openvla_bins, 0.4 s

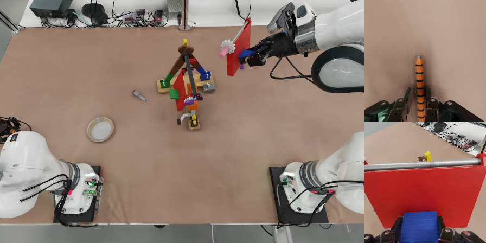R 229 -235 650, -58 -2 81, 55 -74 38, 51. L -877 65 971, -1 35 94, 22 -91 35, 21. Camera 934, -1 -35 -94

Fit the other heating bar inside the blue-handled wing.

128 128 128 128 128 128 32 128 127 128 128 128 128 0
